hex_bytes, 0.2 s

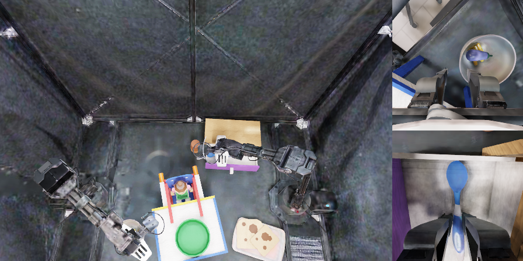R 128 1226 452, 1 99 16, 3 -16 99, 9. L -232 1109 30, -1 100 1, -75 -2 66, 34. Camera 1260, 0 90 43, 100 0 0

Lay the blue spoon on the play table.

7FB800800800800800FFF7FF7FA80580080080079A
